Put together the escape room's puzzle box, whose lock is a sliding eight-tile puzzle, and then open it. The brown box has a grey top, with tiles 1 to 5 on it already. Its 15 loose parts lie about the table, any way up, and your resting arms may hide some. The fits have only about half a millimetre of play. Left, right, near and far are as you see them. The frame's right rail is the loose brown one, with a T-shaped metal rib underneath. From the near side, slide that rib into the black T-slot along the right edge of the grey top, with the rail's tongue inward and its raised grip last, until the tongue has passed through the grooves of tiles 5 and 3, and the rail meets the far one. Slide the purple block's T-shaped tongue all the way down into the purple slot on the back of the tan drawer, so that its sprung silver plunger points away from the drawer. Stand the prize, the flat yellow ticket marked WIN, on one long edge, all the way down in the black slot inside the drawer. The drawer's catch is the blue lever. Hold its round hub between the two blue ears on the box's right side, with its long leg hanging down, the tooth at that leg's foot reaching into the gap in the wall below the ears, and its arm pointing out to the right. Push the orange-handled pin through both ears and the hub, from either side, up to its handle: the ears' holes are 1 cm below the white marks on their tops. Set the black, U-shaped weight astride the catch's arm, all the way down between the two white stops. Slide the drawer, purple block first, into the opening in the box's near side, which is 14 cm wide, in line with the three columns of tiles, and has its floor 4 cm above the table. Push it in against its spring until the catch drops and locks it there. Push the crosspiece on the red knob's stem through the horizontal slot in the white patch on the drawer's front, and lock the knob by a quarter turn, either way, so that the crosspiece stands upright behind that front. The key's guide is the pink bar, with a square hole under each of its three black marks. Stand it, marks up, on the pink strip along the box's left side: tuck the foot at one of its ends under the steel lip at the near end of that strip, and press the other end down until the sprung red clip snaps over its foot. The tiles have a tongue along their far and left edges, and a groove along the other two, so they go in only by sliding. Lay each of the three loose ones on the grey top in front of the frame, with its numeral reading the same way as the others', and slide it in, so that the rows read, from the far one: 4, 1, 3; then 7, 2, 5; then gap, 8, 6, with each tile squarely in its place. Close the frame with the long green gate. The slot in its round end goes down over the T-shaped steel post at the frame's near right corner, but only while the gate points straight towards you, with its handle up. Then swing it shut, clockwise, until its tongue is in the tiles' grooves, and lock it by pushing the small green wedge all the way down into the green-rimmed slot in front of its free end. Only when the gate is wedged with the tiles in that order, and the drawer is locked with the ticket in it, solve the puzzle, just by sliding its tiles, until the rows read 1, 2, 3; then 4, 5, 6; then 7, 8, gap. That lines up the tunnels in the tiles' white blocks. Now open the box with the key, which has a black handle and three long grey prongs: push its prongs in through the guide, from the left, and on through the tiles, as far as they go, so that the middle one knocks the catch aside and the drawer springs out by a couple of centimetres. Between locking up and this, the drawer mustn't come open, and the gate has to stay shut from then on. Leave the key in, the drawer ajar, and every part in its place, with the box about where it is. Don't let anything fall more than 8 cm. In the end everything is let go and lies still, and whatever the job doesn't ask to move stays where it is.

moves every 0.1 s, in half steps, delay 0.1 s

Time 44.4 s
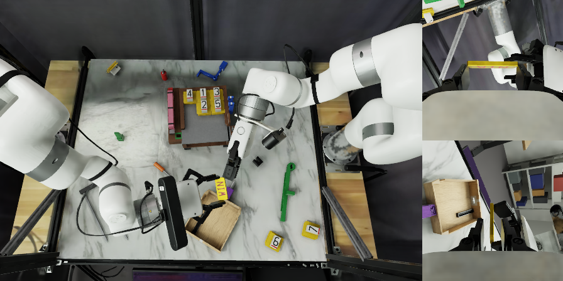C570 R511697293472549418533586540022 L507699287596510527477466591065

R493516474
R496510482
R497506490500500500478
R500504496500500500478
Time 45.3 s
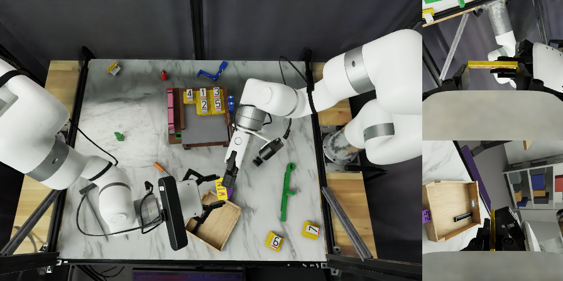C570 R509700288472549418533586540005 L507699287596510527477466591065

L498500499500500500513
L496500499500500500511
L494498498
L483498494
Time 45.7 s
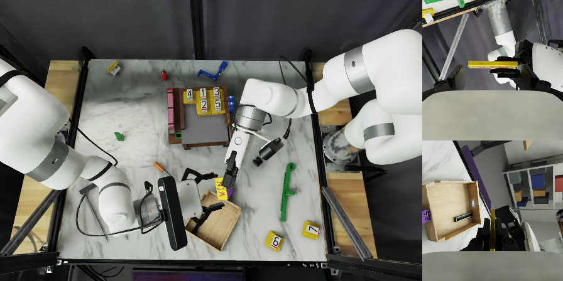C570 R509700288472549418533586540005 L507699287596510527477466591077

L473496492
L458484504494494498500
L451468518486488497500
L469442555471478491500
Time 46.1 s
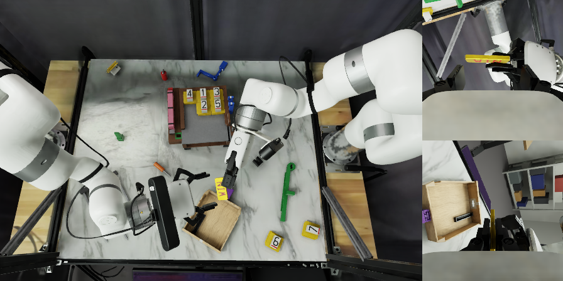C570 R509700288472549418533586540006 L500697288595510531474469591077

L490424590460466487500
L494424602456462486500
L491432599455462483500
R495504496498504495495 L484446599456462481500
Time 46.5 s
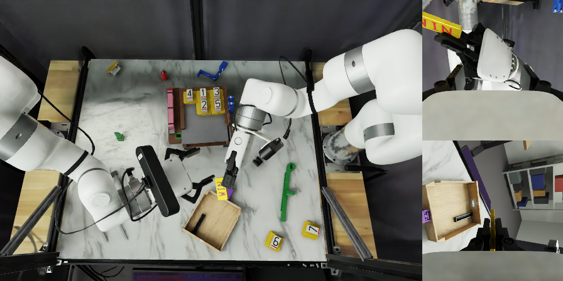C570 R509700288472549418533586540006 L496684306586514550450500586077

R492508493496510488495 L481456596457462478500
R487516484492514480495 L478468592459462478500
R482520478488518474495 L476476587460462476500
R476530474485526467495 L472482586460462475500
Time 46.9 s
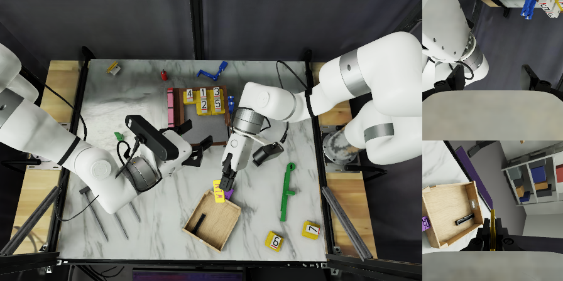C570 R508701286470549418543583534006 L493677323573520565432531567077

R471534470481532459495 L469488582462460475500
R472536466480532456495 L466490579463460473500
R470536467482532457495 L466490573464460472500
R470538465482532457495 L463494571466458470500
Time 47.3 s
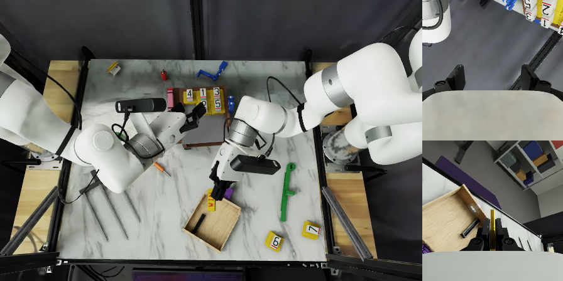C570 R501708280465547419575566506006 L485674343554530579427563526077

R470538465482532457495 L460494568468458471500
R472538466482530457495 L457496563470458472500
R472538466482530457495 L456496560471456470500
R472540466482532457495 L456498556471456468500
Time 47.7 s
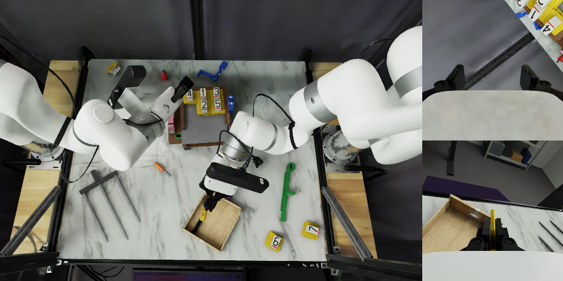C570 R494716273461548422590536477005 L476674357534541585441580486077

R472538466481532459495 L454496553471456468500
R477538470485526465495 L452498548473456469500
R479540475487522472495 L452500544475454469500
R487540484493512485495 L449502539477454470500
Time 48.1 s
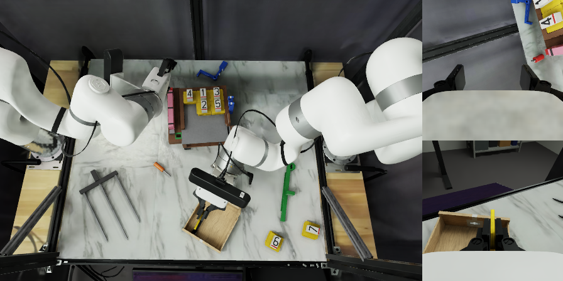C570 R489724267457550425588505454005 L466674368517553583472584453077

R496540494498504495495 L451500535478454468500
R499530497 L452500531478452468500
R500524500 L451500529479452471500
R500514500 L453500523481452471500
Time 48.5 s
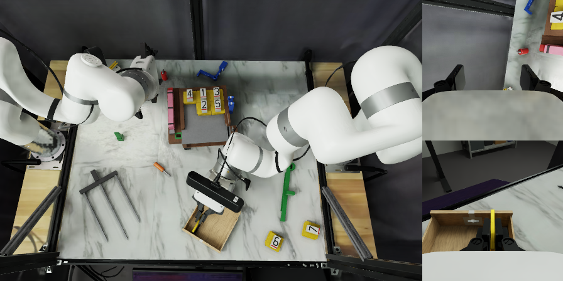C570 R488731266457550425587500450005 L456675375501565576512576436077

R500510500 L454500519481450470500
R497506501 L456500516481450470500
R497506501 L456500514483450472500
L458500510483450472500
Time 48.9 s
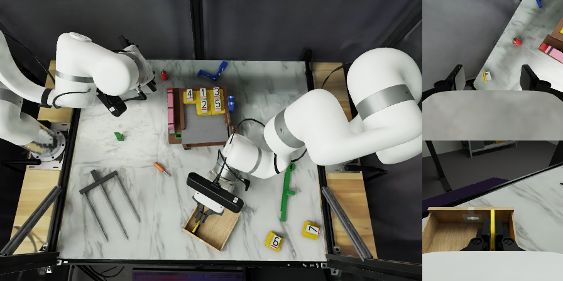C570 R488733266457550425587500450006 L447676378491575566548561437077

L459500506483448472500
L461498502484448475500
L461498501484448475500
L465496497484448475500
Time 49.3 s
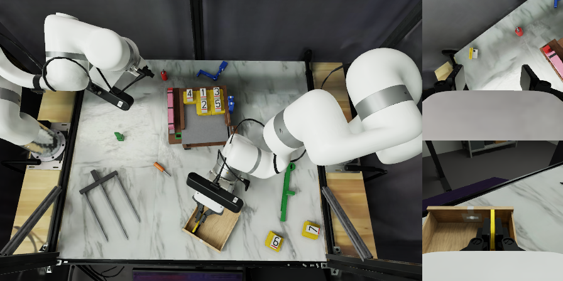C570 R488734266457550425587500450006 L438677379484585550580541456077

L466496494485448477500
L471500491485446477500
L474502490485446477500
L476506489484446479500
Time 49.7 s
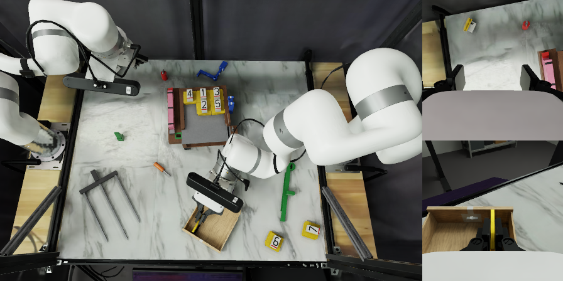C570 R488734266457550425587500450006 L431676377484594530598518495077

L478512485482446478500
L481524487484446479500
L483534487484444481500
L487540489484450486500
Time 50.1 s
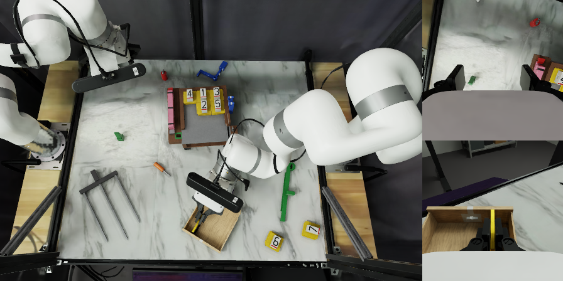C570 R488734266457550425587500450006 L427679374490598514595505530077

L488540491488456487500
L491532495491468490500
L491522497494478493500
L495514496495484496500
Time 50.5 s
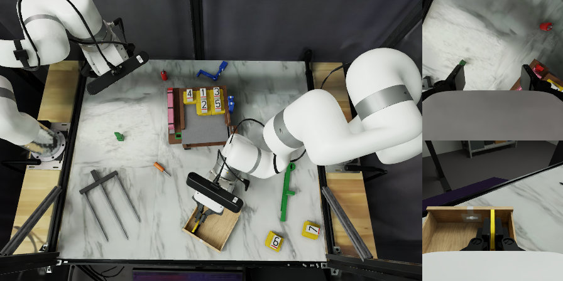C570 R488734266457550425587500450006 L425687372499600502580500560077

L497510497497488497500
L498506499
hold
hold
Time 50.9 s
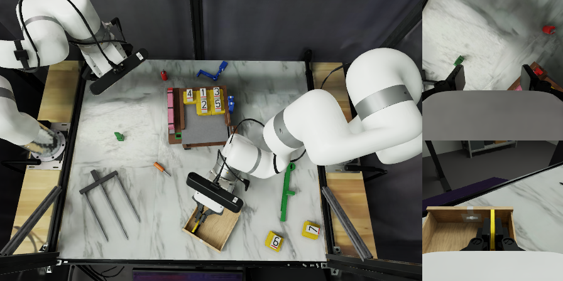C570 R488734266457550425587500450006 L425689372500600500575500566077

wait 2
R502504501500500500508
R502508501
R502510501
R500508500
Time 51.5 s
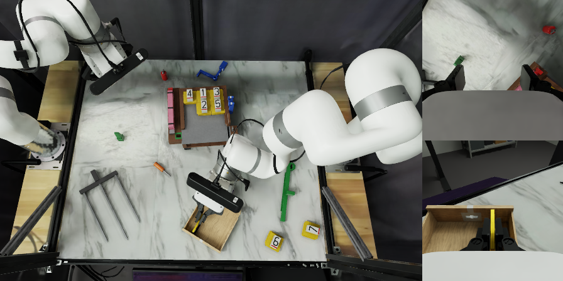C570 R488734266457550425587500450006 L425689372500600500575499566077

R500508500
R500508500
R500512500
R500516500
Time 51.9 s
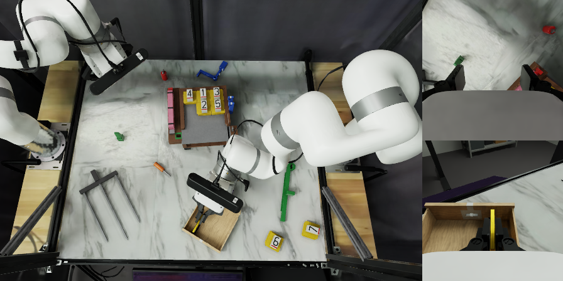C570 R488736266457550425587500450006 L425689372500600500575499566077

R502516501
R502512501
R500506500
hold
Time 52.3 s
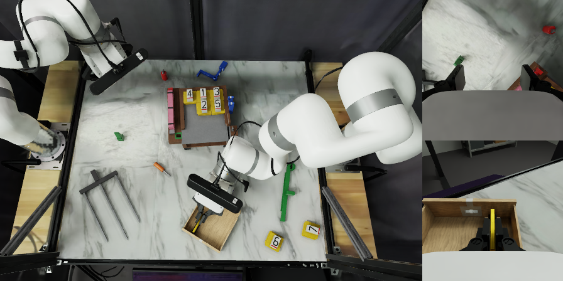C570 R488738266457550425587500450006 L425689372500600500575499566077

hold
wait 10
R501500503500500500514 L506508489
R501498503500500500512 L511518476500498500500
R501496503500500500509 L515532459499496502500
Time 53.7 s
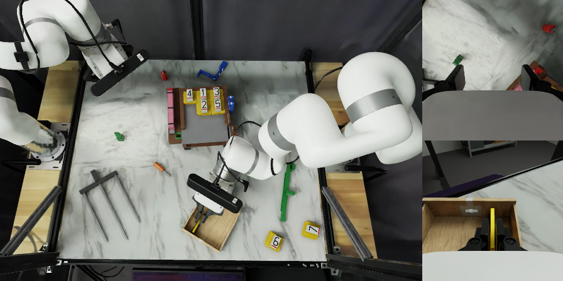C570 R488738266457550425587500450012 L426689370501600500575499566077

R501496503 L522542446
R507492511 L533556429499496502461
R512486519 L538568414499494502461
R527472538503500499500 L539574408499494502471
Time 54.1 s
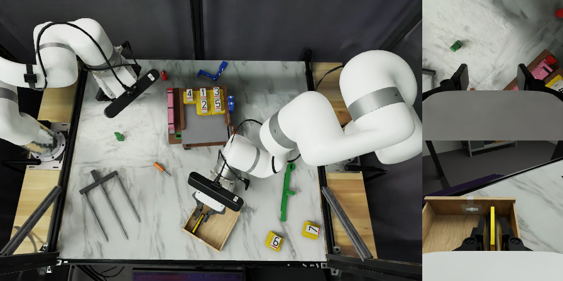C570 R489737268457550425587500450017 L432699358501600500571499570058

R539460551506500496500 L541574407499494502490
R565446554518498487500 L539572406499494504500
R587440552529496481500 L538572405500496504500
R583436542529496485500 L538572405501496503500
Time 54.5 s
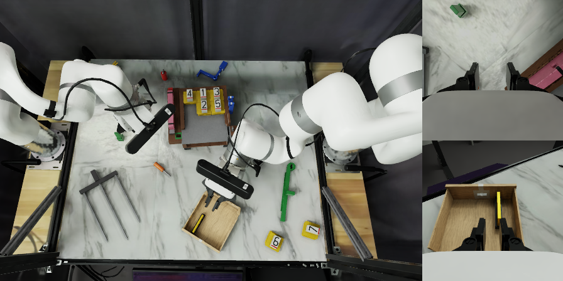C570 R500730278462561430587497451017 L441713338501600500567499575039

R574442536526498488500 L535574406499494502500
R565448533523498489500 L531566418499494502500
R556450532521498491500 L527556429
R552454528518498492500 L520544452500498500500
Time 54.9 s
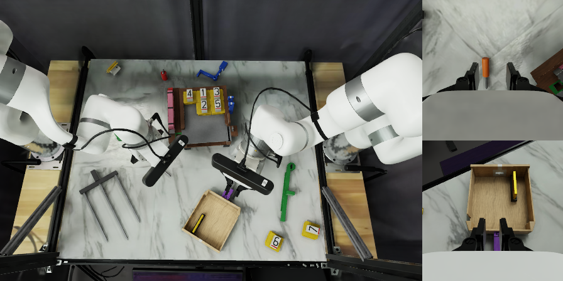C570 R515719286471577443587497451017 L449727320501600500563500578039

R548454524517498494500 L512536473
R552456521518496492500 L505528487
R554454522518496492500 L500524496
R558454532523498489500 L500514500
